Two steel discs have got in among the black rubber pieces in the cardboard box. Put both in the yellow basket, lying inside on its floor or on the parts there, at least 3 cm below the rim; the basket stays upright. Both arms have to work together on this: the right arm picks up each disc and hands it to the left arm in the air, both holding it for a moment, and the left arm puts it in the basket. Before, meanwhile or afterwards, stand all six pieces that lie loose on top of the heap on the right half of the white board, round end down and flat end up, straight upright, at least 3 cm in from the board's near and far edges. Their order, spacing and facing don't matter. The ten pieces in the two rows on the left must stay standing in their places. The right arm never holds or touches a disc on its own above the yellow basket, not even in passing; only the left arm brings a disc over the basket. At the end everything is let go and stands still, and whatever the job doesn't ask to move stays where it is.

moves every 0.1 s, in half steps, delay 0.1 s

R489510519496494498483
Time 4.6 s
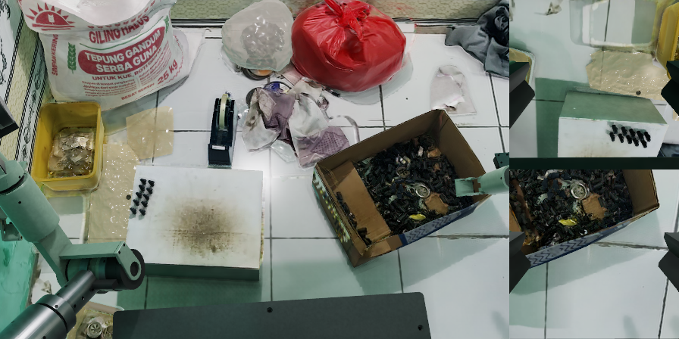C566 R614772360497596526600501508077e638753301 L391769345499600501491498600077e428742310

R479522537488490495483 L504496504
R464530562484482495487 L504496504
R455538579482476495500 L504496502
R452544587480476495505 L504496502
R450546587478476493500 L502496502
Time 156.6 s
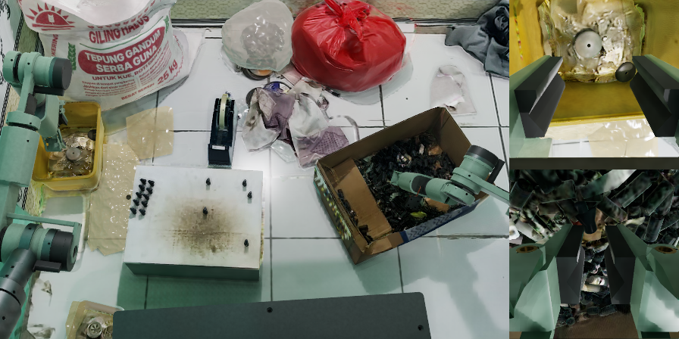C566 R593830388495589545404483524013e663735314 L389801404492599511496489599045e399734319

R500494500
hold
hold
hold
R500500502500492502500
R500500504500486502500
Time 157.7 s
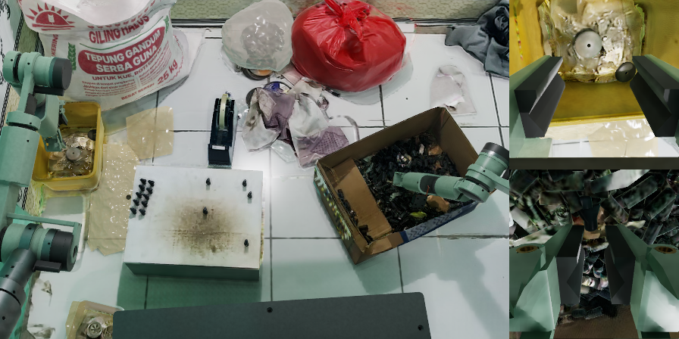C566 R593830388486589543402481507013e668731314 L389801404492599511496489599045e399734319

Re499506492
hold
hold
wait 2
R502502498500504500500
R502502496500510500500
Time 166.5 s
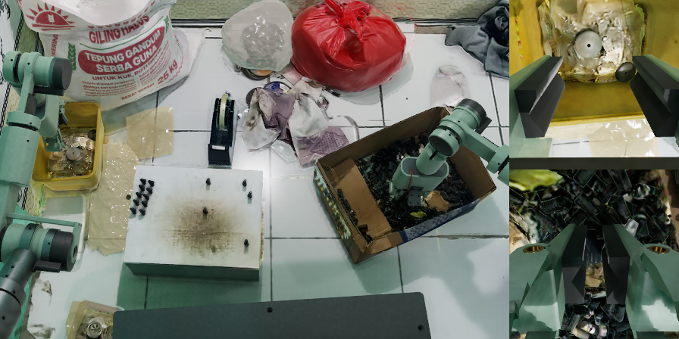C566 R591827377502600507400502509010e651731328 L389801404492599511496489599045e399734319

R500496500
hold
hold
R498476500500504500500
R496452500502508500500
R488428505512524499500
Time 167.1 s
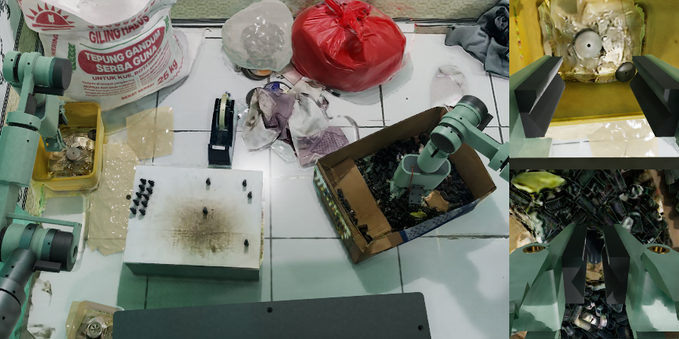C566 R591823376502600507401501512010e652730328 L389801404492599511496489599045e399734319

R480414505522540498500
R472402506528548500500
R468394504532554502500
R462406495531552516500
R457424485530546528500
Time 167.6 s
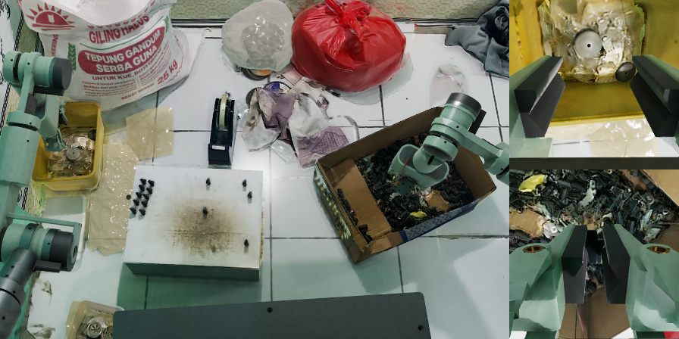C566 R584798377507596526415492552010e651729330 L389801404492599511496489599045e399734319

R459444477525542538500
R458458469523538544500
R458470465519534547500
R459476461517530551500
R461484459514526553500
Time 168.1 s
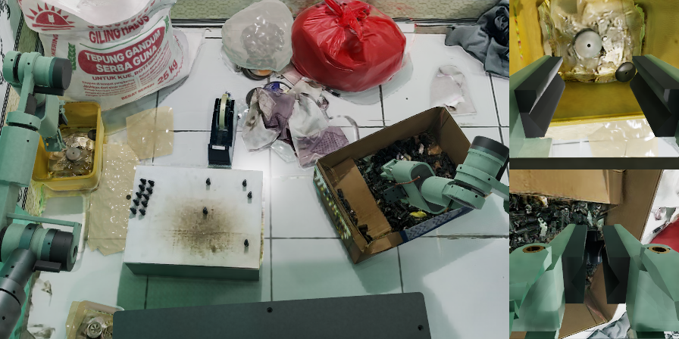C566 R572785370485587547451452573010e656736317 L389801404492599511496489599045e399734319

R461488457510522555500
R461492457506520557500
R461494457506520557500e548528357
R459498459502516556500e536524356
R455500459498514558500
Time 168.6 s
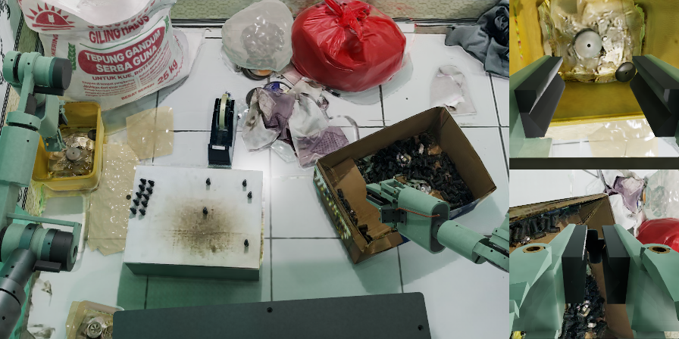C566 R560781360455566560498432573010e669744287 L389801404492599511496489599045e399734319

R450502463494512556500
R446504466494508554500
R440506474490506553500
R437510478486504551500
R427512485485500549500
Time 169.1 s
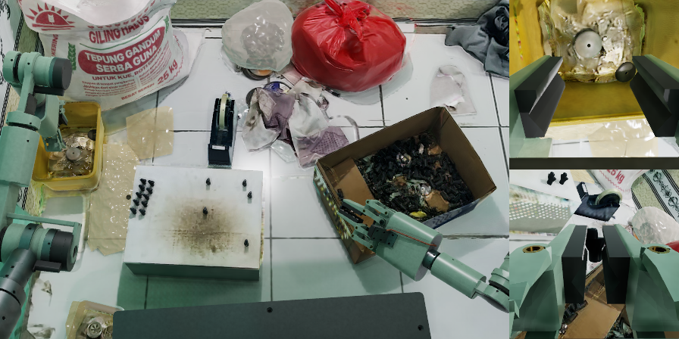C566 R545781352433540562537446575010e671748264 L389801404492599511496489599045e399734319

R418514492483496547500
R405520506479494543500
R397526515477490539500e455518603
R390528521478488535500
R388528524478486533500
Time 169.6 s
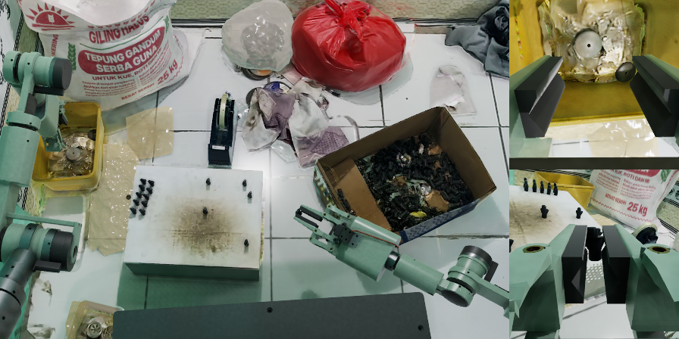C566 R522788352417522552549481585010e662752277 L389801404492599511496489599045e399734319

R400530523480488525500
R416532524489490517500
R441536518495496510500
R459536515
R480534507e467506514
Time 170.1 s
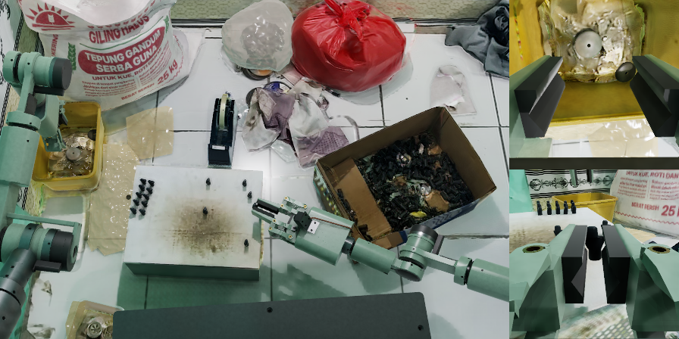C566 R501797358411513544544500590010e645753301 L389801404492599511496489599045e399734319

R492530501
R496522502
R498518500
R500508500
Re499506488
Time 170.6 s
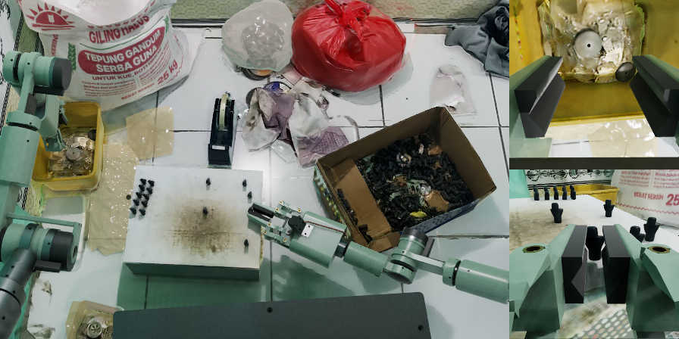C566 R499804358411513544544500590010e640754302 L389801404492599511496489599045e399734319

Re501506488
hold
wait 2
R500504498
R500508498
R500508500
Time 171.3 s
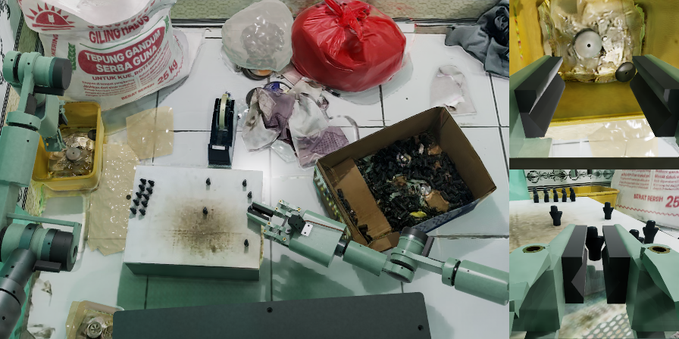C566 R499803359411512544544500590010e640755301 L389801404492599511496489599045e399734319

R500506500
R498502500500498500516
R498500500500498500516
R500500500500500500513e501506488
Re501506484
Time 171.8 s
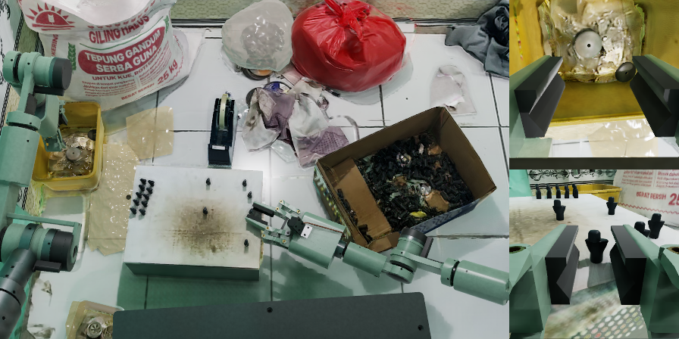C566 R499804358411512543544500590022e639755301 L389801404492599511496489599045e399734319

hold
hold
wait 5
R510496495
R521492489
R539482483497500492500
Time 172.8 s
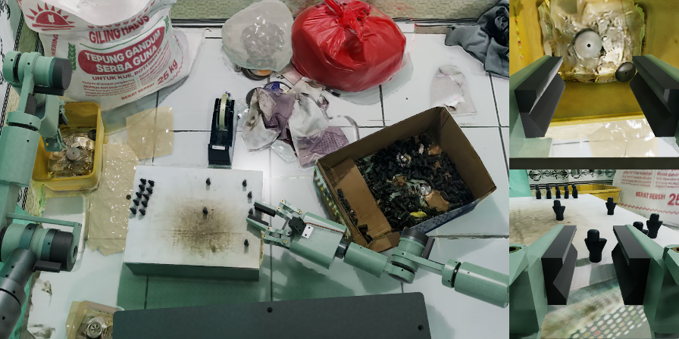C566 R499804358411512543544500590024e640756299 L389801404492599511496489599045e399734319

R552470477493500485500
R564452474491500483500
R568440469491500481500
R558448476493502483500
R545460481495502488500
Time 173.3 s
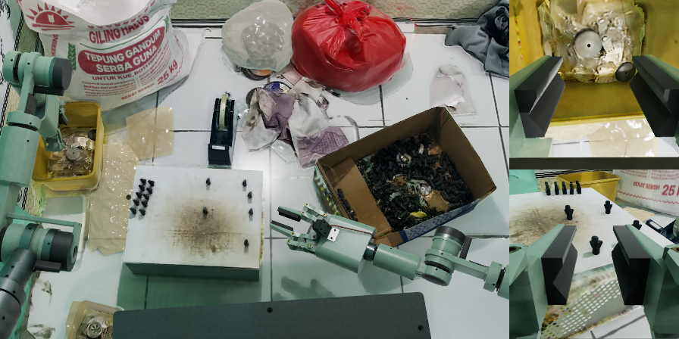C566 R514793350413527542543500590024e659749295 L389801404492599511496489599045e399734319

R525480490496500494500
R508494499e510492507
hold
hold
hold
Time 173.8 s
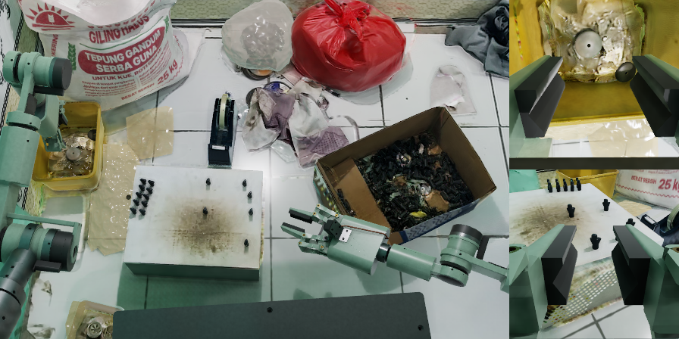C566 R518789348414531541544501590024e664747292 L389801404492599511496489599045e399734319

hold
hold
hold
hold
hold
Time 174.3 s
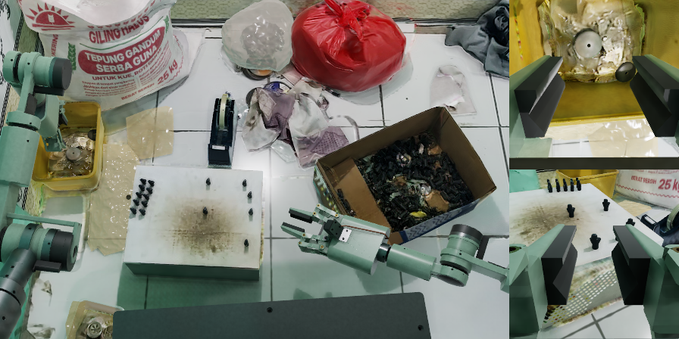C566 R518789348414531541544501590024e664747292 L389801404492599511496489599045e399734319

hold
hold
hold
hold
hold
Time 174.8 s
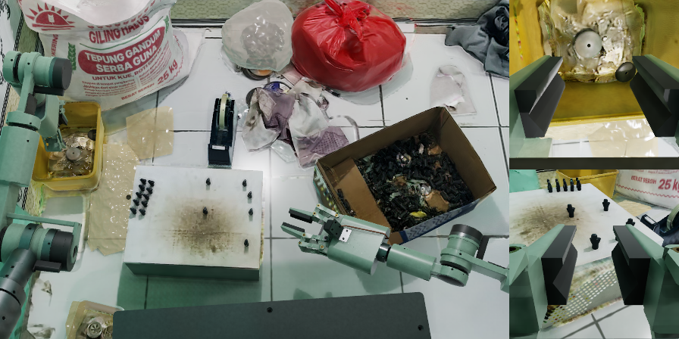C566 R518789348414531542544501590024e664747292 L389801404492599511496489599045e399734319

hold
hold
hold
hold
hold
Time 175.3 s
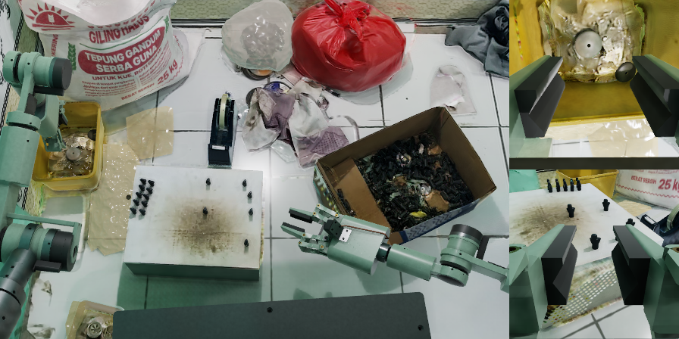C566 R518789348414531542544501590024e664747292 L389801404492599511496489599045e399734319

done
